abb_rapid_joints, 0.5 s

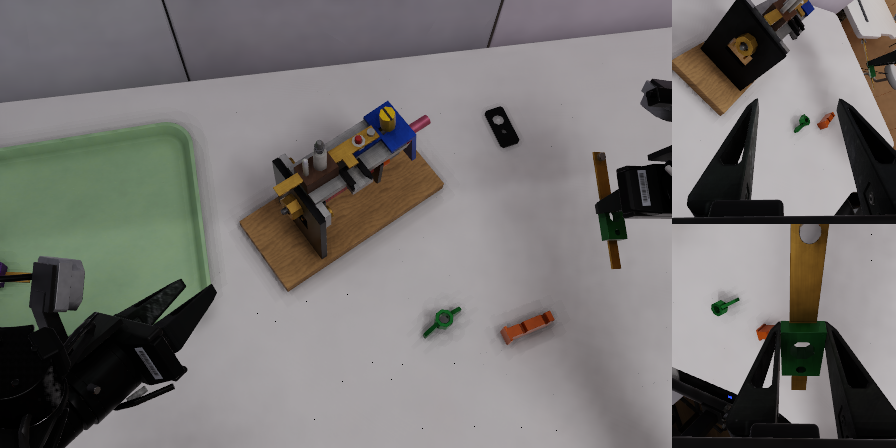R joints -4 112 -108 76 26 -3, 337 -284 144, 20 41 -89, 3 -91 -41, 26. L joints -19 74 -40 -17 -25 -36, 283 151 212, 65 -69 -30, -38 -65 66, 47. Camera 71 47 912, 36 -5 -93, -14 -99 0
T_ROB_R: MoveAbsJ [-3.8,112.1,-108.1,76.2,26.1,-2.8], vmax, fine, tool0;
T_ROB_R: g_MoveTo 25.6;
T_ROB_L: MoveAbsJ [-19.1,74.2,-40.0,-17.0,-24.7,-35.6], vmax, fine, tool0;
T_ROB_L: g_MoveTo 47.4;

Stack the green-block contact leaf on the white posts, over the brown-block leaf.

T_ROB_R: MoveAbsJ [0.3,105.1,-102.4,68.5,33.7,12.9], vmax, fine, tool0;
T_ROB_R: g_MoveTo 0.0;
T_ROB_L: MoveAbsJ [-27.5,78.3,-37.7,-25.9,-19.9,-51.4], vmax, fine, tool0;
T_ROB_L: g_MoveTo 47.6;
